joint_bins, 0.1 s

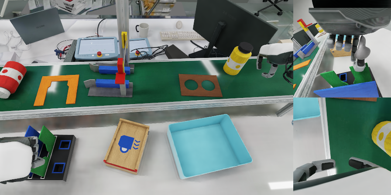R joints 73 -84 115 -64 -271 -280, 657 -521 319, 0 0 -100, 100 3 0, 23, tips -26 100 206, -24 141 209, -33 93 138, -54 91 136, -77 93 132. L joints -51 -77 -113 -186 227 -36, 351 386 186, 27 9 -96, 1 -100 -9, 11, tips 4 115 192, 7 143 195, 21 107 130, 41 110 127, 63 116 119. Camera 182 11 825, 56 -6 -83, -4 -100 5

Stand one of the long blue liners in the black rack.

128 128 128 128 128 128 67 128 128 128 128 128 128 128 128 128 128 128 128 128 128 128 127 128 127 129 127 128 49 128 128 128 128 128 128 128 128 128 128 128 128 128 128 128
